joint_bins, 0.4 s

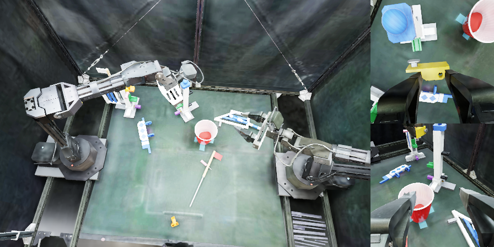R joints -24 -42 72 6 -22 -5, 145 -180 228, 44 87 -21, 89 -45 0, 60. L joints 28 7 -6 1 73 -5, 226 81 226, 14 -23 -96, -83 -55 1, 29. Camera -229 14 984, 42 2 -91, 8 -100 1

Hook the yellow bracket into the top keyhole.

128 128 128 128 128 128 255 129 136 117 129 131 125 0
